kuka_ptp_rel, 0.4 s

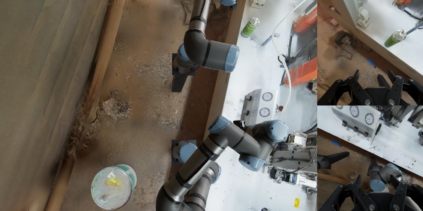R joints -37 -55 -102 -119 95 40, 201 -225 390, -13 -3 -99, 21 -98 1, 88. L joints -12 -67 -123 -72 80 54, 252 614 237, 20 9 -98, 40 -92 0, 87. Camera -165 -284 1435, 0 20 -98, 100 2 0

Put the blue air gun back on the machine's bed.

R: PTP_REL {A1 17.67, A2 -8.61, A3 -5.92, A4 -1.07, A5 9.96, A6 -6.45}
L: PTP_REL {A1 1.24, A2 -13.23, A3 -9.44, A4 20.86, A5 3.15, A6 -5.53}
L: GRIP(87.6)
